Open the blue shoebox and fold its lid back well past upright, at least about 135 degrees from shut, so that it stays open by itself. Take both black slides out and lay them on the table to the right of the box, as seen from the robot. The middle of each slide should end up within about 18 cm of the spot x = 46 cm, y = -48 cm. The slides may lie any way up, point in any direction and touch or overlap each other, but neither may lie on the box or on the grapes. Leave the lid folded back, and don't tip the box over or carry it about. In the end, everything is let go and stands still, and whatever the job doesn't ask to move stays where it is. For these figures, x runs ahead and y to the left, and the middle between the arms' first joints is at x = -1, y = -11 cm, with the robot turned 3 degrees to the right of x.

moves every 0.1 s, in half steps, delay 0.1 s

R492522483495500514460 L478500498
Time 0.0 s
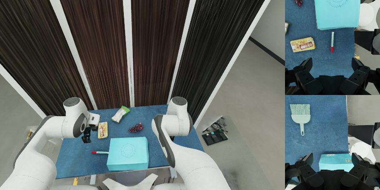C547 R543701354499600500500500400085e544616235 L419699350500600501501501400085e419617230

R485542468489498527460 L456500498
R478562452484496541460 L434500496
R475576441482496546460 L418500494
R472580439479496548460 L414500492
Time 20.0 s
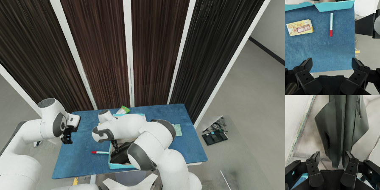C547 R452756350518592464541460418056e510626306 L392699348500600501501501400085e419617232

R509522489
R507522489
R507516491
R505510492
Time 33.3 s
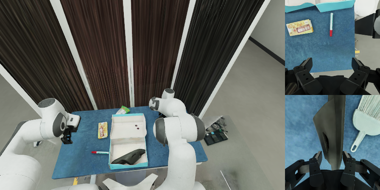C547 R544754422493600499540502408051e539629323 L392699348500600501501501400085e419617232

R499498494502498500520
R499496494502498500512
R497496494
R497494494
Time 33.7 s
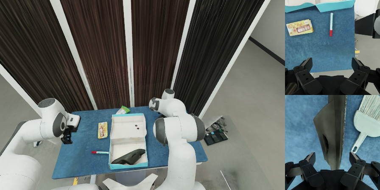C547 R545755423493600500541503409075e539629323 L392699348500600501501501400085e419617232

R497494494
R497494494
R497494494
R497494494
R497494494
R499494494
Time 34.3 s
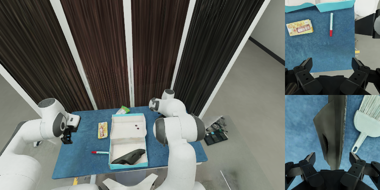C547 R544755422493600500541503409075e539628323 L392699348500600501501501400085e419617232

R498494496
R498496498
R500452498
R500408500
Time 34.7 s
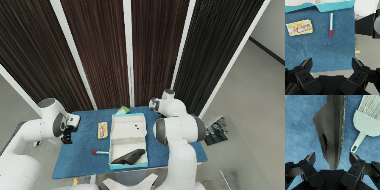C547 R544754422493600501541504409075e539627321 L392699348500600501501501400085e419617232

R495368489
R490342477
R480370452492502495500
R471412429491502493500
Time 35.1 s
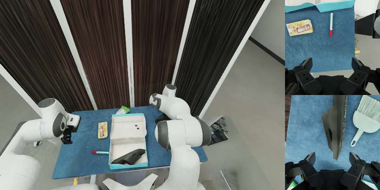C547 R542738422491600503542507410075e540622314 L392699348500600501501501400085e419617232

R462454412489504491500
R457488400489504489500
R455504397489504489500
R457508398489504489500
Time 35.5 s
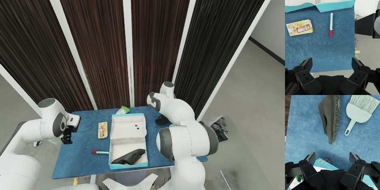C547 R535729412492600501542504409075e540616303 L392699348500600501501501400085e419617232

R473504425493504491500
R473500429495504491500
R473500429497504492500
R465502422497504490500
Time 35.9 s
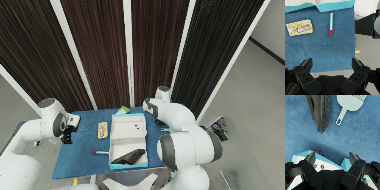C547 R528730400493600497542500409075e540613296 L392699348500600501501501400085e419617232

R474500439499504490500
R470500437501504490500
R468500435501504492500
R463502426499504492500
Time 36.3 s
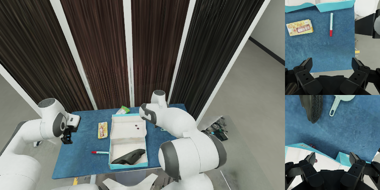C547 R521731390495600495542497409075e540611290 L392699348500600501501501400085e419617232

R473500441499504492500
R471500441501502490500
R470500439501504490500
R462502430501504490500
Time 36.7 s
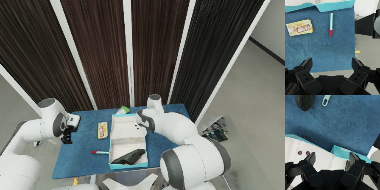C547 R515732380496600493543495410075e541610284 L392699348500600501501501400085e419617232

R473500445501504492500
R471500443501504492500
R469498441501504492500
R462500432501504490500
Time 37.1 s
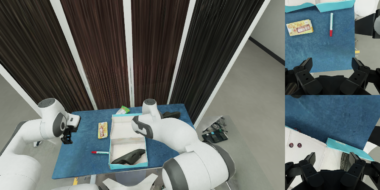C547 R509733371498600492543493410075e541609278 L392699348500600501501501400085e419617232

R471498447501504492500
R467498443501504492500
R467498441501504492500
R460500432499504492500
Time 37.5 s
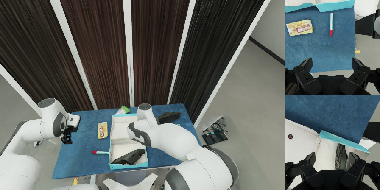C547 R502733361500600491543492410075e542609273 L392699348500600501501501400085e419617232

R467498445501504494500
R463498440499504494500
R460498438499506494500
R456498434496506496500
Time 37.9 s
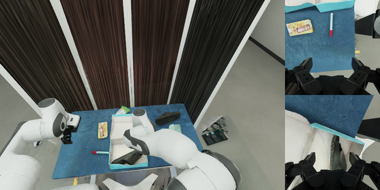C547 R497734352502600491543491410075e542609268 L392699348500600501501501400085e419617232

R461498442496506496500
R474510457498506496500
R485522472498506498500
R490528483498506498500
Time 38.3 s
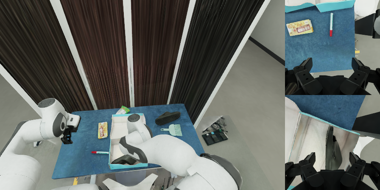C547 R492736344504599490543489410075e543609265 L392699348500600501501501400085e419617232

R491532491498506500500
R488530497498506500500
R484528500498506500500
R482526502
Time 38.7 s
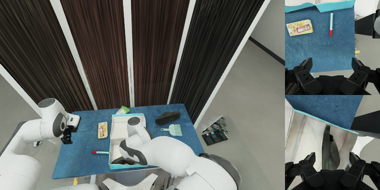C547 R492739341504599490543489410075e542609266 L392699348500600501501501400085e419617232

R482526502
R482524500
R482522500
R484518502
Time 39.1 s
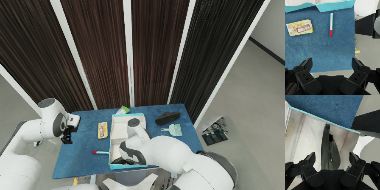C547 R491742340504599490543489410075e541609268 L392699348500600501501501400085e419617232

R485512505
R485508507
R485506507
R485504507
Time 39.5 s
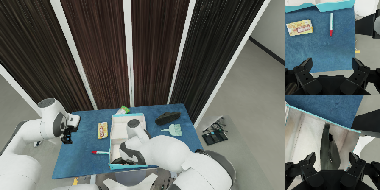C547 R491744340504599489543489410075e540609269 L392699348500600501501501400085e419617232

R485504507
R485504507
R485504507
R485504507
R487504507
R489504507
R491502507
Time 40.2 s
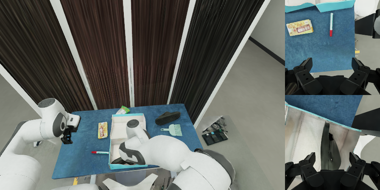C547 R490744340504599489541489409075e540609269 L392699348500600501501501400085e419617232

R495500506
R498500504
hold
hold
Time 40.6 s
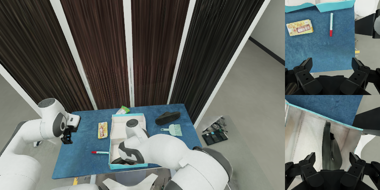C547 R490745341504599489540488409075e539609271 L392699348500600501501501400085e419617232

hold
R500496502
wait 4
R502528498504500500500
R502554498508500503500
R502560496508500503500
R507568491
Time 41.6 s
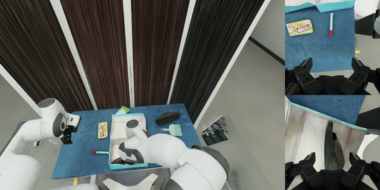C547 R489747342503600491540491409075e538609273 L392699348500600501501501400085e419617232

R507562491504500500500
R507556495
R507544495504500498500
R507538495
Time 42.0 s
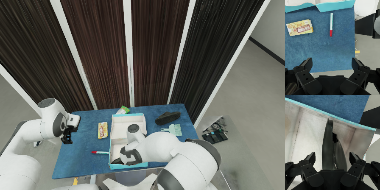C547 R489755341502600493540493409075e535610279 L392699348500600501501501400085e419617232

R506530497
R508526499
R510526499
R510526499
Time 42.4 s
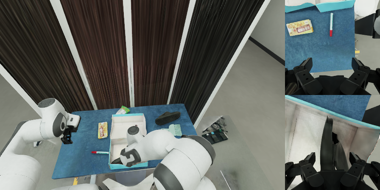C547 R488760340501600493539493408075e532610283 L392699348500600501501501400085e419617232

R510526499
R512520499
R512514499
R512508499
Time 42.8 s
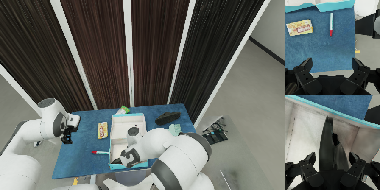C547 R488762340501600493539493408075e531611285 L392699348500600501501501400085e419617232

R510504501
R510504501
R510502501
R510502501
R512504501
R512504501
R512504501
R512504501
R512502501
R510502499
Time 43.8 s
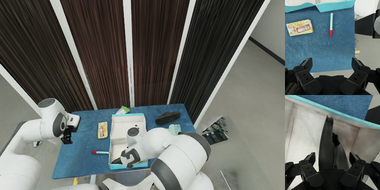C547 R489763340502600493539493408075e531611286 L392699348500600501501501400085e419617232

R508502499
R506500499
R504500498
R504500498
R504500498
R504500498
R504500498
R504500498
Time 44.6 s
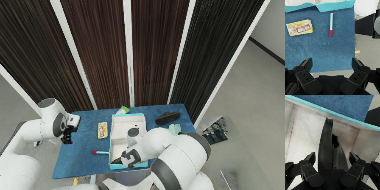C547 R489763340502600494540493409075e531611286 L392699348500600501501501400085e419617232

hold
hold
hold
hold
